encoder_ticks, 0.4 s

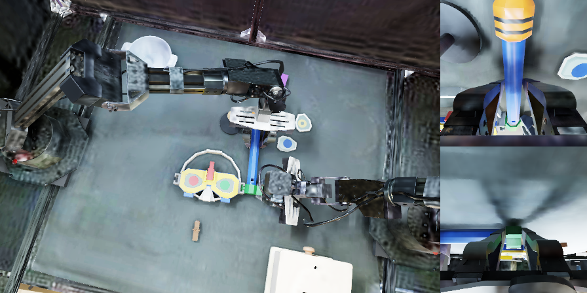R joints -4 7 57 -16 -22 8, 1 -97 19, -6 72 -70, -100 -9 -1, 21. L joints 20 49 -35 -16 80 -74, 117 -61 21, -27 -2 -96, 9 -100 0, 21. Camera -101 -10 727, 26 5 -96, 21 -98 1
2001,2125,2701,1870,1801,2142,21,2278,2610,1650,1866,2953,1209,21

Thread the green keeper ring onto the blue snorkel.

2005,2123,2697,1878,1807,2141,0,2275,2609,1650,1867,2956,1208,0
